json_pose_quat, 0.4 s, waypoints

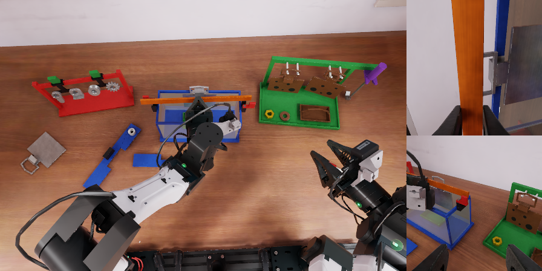R 233 -238 253, 85 48 -20, 49 -87 0, 43. L 405 31 170, 97 2 -23, -23 2 -97, 16. Camera 72 27 797, 35 -1 -94, -4 -100 0
{"right": {"position": [0.233, -0.238, 0.253], "rotation": [0.159, -0.750, -0.198, -0.610], "gripper": 0.043}, "left": {"position": [0.405, 0.031, 0.170], "rotation": [0.448, -0.552, 0.557, -0.429], "gripper": 0.016}}

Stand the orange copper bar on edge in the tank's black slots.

{"right": {"rotation": [0.159, -0.750, -0.199, -0.611], "gripper": 0.044}, "left": {"position": [0.404, 0.024, 0.156], "rotation": [0.444, -0.549, 0.558, -0.436], "gripper": 0.000}}
